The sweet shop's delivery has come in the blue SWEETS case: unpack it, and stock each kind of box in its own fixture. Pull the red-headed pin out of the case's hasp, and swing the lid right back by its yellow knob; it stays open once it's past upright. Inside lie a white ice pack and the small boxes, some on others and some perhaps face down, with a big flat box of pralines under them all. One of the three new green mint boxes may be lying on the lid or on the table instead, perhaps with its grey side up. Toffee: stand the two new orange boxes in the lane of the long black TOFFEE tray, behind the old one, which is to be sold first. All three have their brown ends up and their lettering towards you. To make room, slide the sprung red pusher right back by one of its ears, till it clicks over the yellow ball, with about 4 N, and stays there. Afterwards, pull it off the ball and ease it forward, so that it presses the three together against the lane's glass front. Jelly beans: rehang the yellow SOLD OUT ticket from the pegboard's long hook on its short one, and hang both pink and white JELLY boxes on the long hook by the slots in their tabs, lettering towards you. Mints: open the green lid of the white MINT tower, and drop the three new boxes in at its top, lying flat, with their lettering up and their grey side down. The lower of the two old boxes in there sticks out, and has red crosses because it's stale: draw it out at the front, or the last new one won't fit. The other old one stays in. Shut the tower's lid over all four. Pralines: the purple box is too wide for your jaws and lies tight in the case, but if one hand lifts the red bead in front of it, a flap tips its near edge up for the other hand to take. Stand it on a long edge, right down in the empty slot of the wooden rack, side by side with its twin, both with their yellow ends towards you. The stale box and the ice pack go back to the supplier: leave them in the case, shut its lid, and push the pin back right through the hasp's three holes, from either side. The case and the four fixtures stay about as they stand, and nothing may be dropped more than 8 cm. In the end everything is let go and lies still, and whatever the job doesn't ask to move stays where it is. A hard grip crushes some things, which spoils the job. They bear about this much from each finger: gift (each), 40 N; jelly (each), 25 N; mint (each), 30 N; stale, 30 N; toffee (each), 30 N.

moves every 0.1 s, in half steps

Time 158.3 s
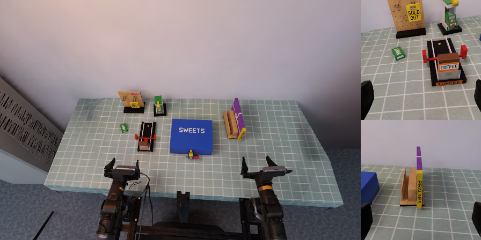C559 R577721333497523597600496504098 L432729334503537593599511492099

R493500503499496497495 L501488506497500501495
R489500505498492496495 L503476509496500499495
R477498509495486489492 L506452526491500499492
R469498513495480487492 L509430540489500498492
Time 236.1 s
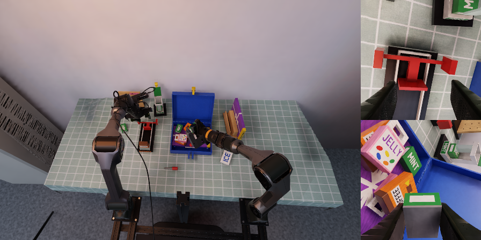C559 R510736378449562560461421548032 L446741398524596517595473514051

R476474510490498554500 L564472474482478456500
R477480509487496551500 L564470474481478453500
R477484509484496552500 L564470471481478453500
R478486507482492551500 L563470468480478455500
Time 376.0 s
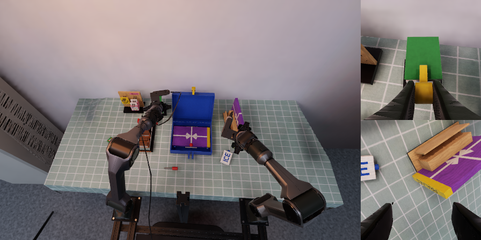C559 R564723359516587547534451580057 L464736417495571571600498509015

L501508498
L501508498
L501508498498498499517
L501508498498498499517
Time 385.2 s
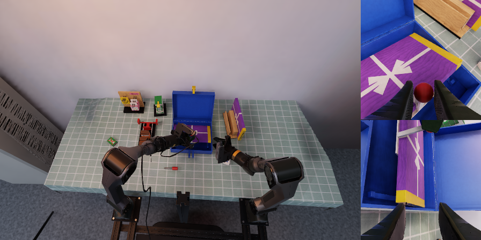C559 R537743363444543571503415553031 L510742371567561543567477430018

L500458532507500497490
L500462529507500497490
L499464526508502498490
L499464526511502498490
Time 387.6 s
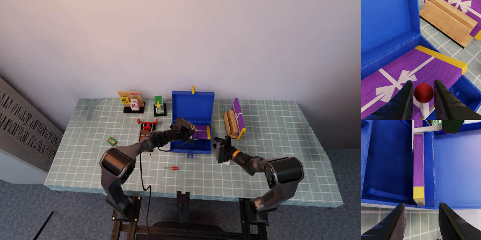C559 R537743363444543571503415553031 L509737376566560545567479429018

L502502497497500498504
R495504504
R487508508 L502500497498500499490
R475516522503502499500 L502500497
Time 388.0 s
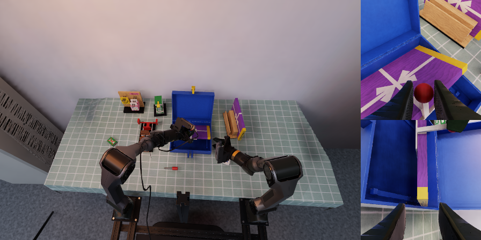C559 R537745363444544570502416555031 L509737376566560545567479429018

R465518537506502502500 L502500497498500499504
R463520547507502500500
R460518551509502501500 L501500498498500499490
R468514543506502502500
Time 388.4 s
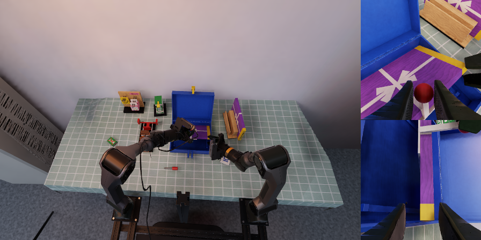C559 R531749370444543571502415553031 L509737376566560545567479429018

R473510535 L501502498498500499504
R481504524
R488500518 L501500498500500500490
R492496512
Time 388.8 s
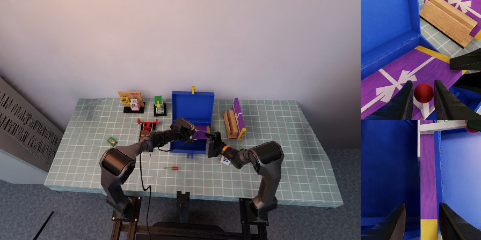C559 R528751373444543571502415553031 L509737376566560545567479429018

R495494507 L501500498500500500504
R497494505 L501502498
R497494505 L501502498500500500490
R497492505504500501493
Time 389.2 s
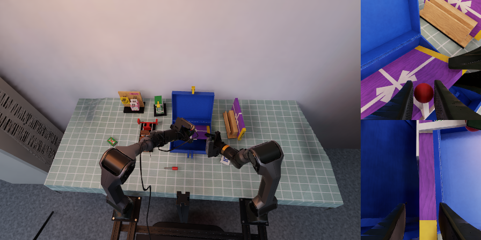C559 R528751374444542571503415553030 L509737376566560545567479429018

R498494503503500499493 L501500498500500500504
R499496502502500501486 L501502498
R499496502502500501488 L501502498500500500490
R500498500500500500493
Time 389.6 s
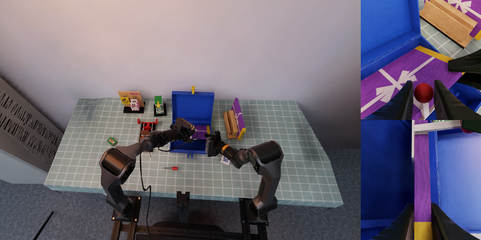C559 R528750374444541572503414551015 L509737376566560545567479429018

L503500499500500500504
L500500500
L500500500500500500490
hold
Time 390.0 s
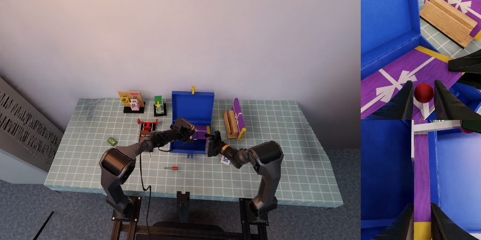C559 R528750374444541572503414551014 L509737376566560545567479429018

L500500500500500500504
R501502498500500500495
R501502498500500500495 L500500500500500500490
R500500500500500500495
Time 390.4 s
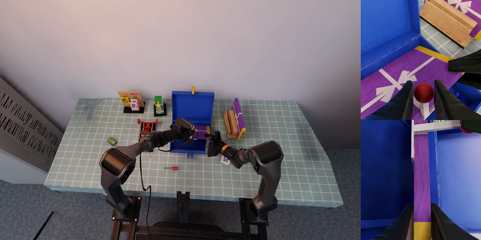C559 R528750374444541572503414551014 L509737376566560545567479429018

R498500499 L500500500500500500504
hold
L500500500500500500490
hold
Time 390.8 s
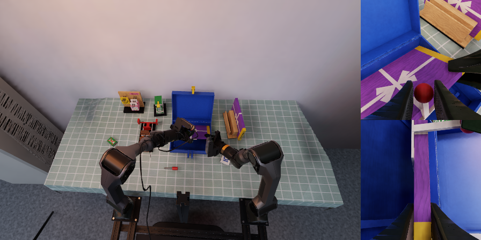C559 R528750374444541572503414551014 L509737376566560545567479429018

L500500500500500500504
hold
L502502497500502500490
L502504494
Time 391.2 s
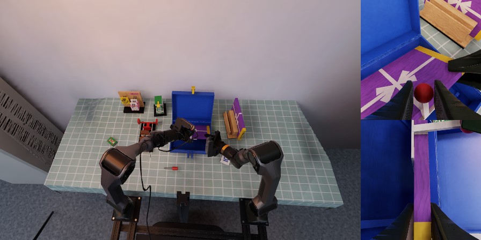C559 R528750374444541572503414551014 L509737376566560545567479429018

L502508489506502499504
L501512484508502498500
L500520476511500498490
L502524470513500499490
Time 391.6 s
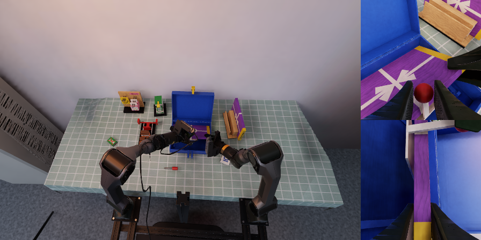C559 R527750374444541572503414551014 L509738374567557548567481428018

L500532464516502499504
L500540461516502499500
L501548460518502498490
R503500502 L502556458518502498490
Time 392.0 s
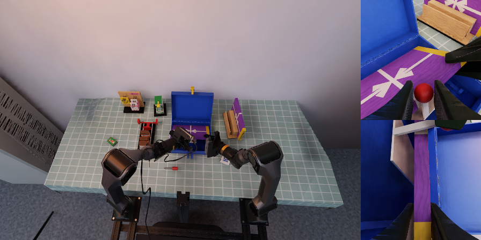C559 R527750373443541572503414551014 L509741371567551554568489427018

R503502502 L502560458514502500504
R505502503 L504562459512502501500
R505502503 L503560463506504502490
R503500502 L502560465502504504490
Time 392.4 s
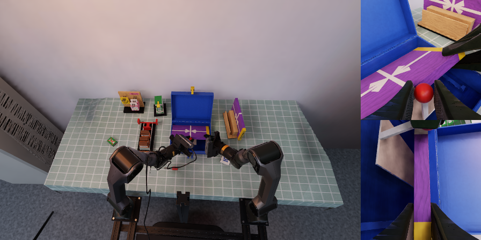C559 R527750373443541571502414551014 L509744368568540562568497427018

R503500502 L502556470497504505504
R503502502 L502552472493506507500
R503500502 L501550474488506507516
L501548474487506508516
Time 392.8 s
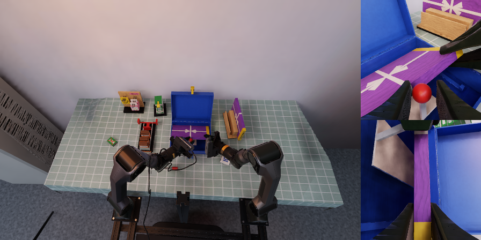C559 R527750373443541571502414551014 L510745367569537563568498427027

L500548476489506509511
L492550483489504512500
L491550482489504512500
L491542484490502510500
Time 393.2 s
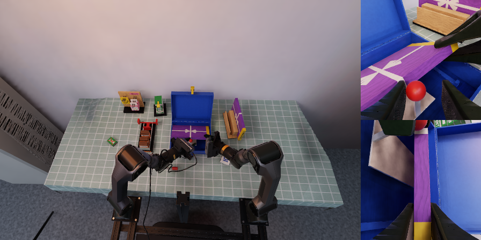C559 R527750373443541571502414551014 L510748365569539561567497426033

L492530487493502507500
L495518494497500505500
L495510497
L489502495
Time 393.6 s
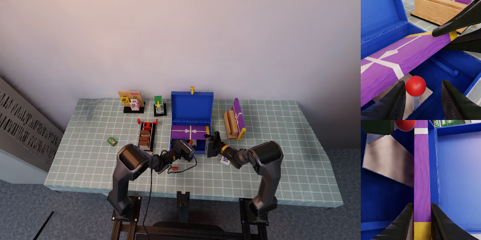C559 R527750373443541571502414551014 L509751364568542559567497425033

L482494490
L465480473
L450462463
L459466474
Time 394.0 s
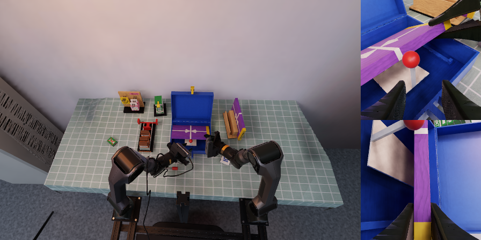C559 R527750373443541572502414551014 L504750358568544558566497425033

R500498500 L466468482
R500494500 L470470484
R500482500 L477474491
R500472500 L486482500
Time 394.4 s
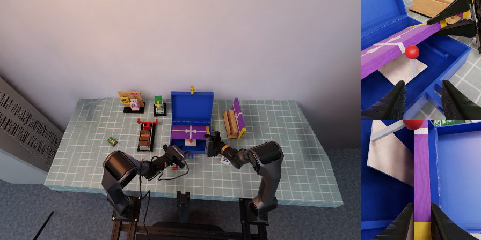C559 R527750373444542571502415552014 L500747354568544558566497425033

R499456497 L493486507
R496444495 L496488509
R492442494 L496490509
R489442495505498503490 L497490508
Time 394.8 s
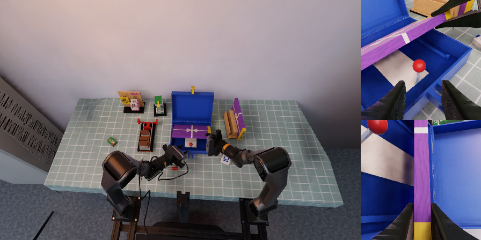C559 R528746373446545571503416555014 L500746354568544559566497425033

R489446495508496503490 L497490508
R488448497508496503490 L499492504
R488452497508496503490 L501496503
R488452497508494503490
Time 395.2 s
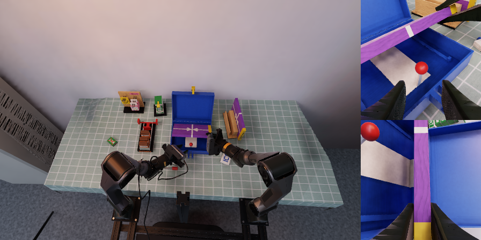C559 R529742372446545571503417555014 L500745355568543559566497425033

R487458498508494503490
R486458500511494502490
R486458500511494502490
R487458498511494502490
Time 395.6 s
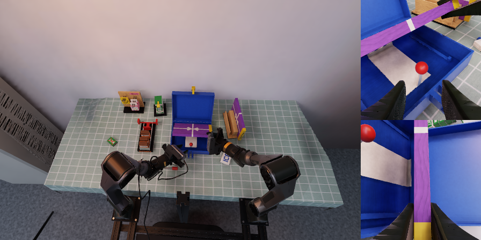C559 R529740372447546571503417555014 L500745355568543559566497425033

R484460499509494504490
R481464499509494504490
R478468500509492504490
R478468500509492504490
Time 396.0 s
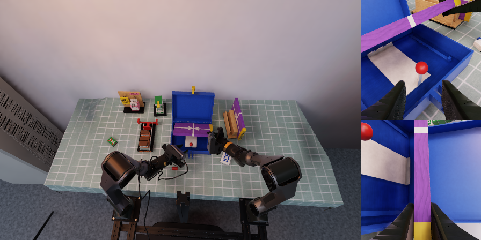C559 R530739372448546572503417556014 L500745355568543559566497425033

R477468499511492505490
R478468497511492505490
R480472498509492504490
R484478499508494503490
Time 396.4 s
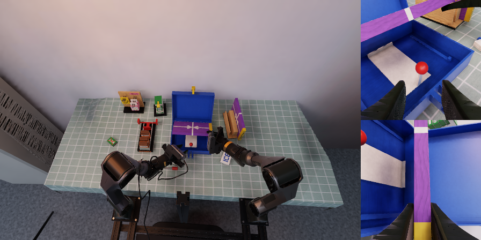C559 R529737372446544572504416554014 L500745355568543559566497425033

R488486499506496502490
R494494498
hold
hold
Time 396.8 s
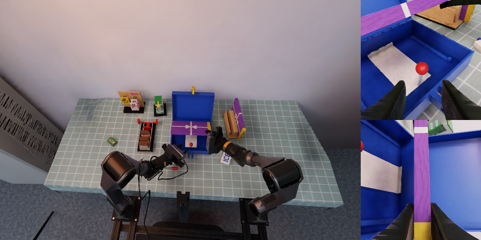C559 R527735372444542572503415552014 L500745355568543559567497425033

R503502499
R503502499
hold
hold
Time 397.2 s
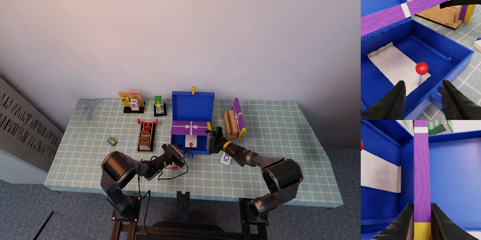C559 R527735372445542572503414551014 L500745355568543559567497425033

hold
hold
hold
R511498495496504502490 L490500500499500504531
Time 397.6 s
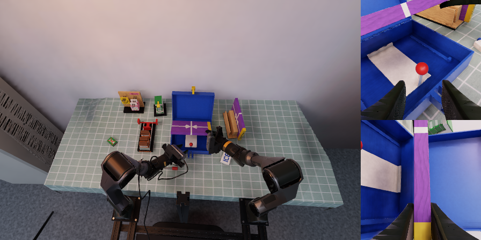C559 R527735372445541572503414551014 L500745355568542559567497425040

R518496491495508504490 L481502499500498510531
R536488479487516508490 L456504497504496522518
R555486470482524512490 L435508492503496534500
R568488464476532517490 L414512492505492542500
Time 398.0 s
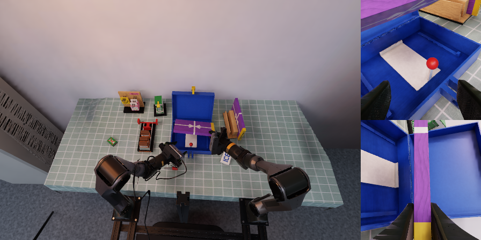C559 R532731368448541575512416554014 L494744356563547562568506427063

R572490459475536519490 L404516492503492546500
R555496470477528516490 L422516493501494537500
R551498472478528514490 L421512495500492536500
R550498469479528517490 L414508494497490537500
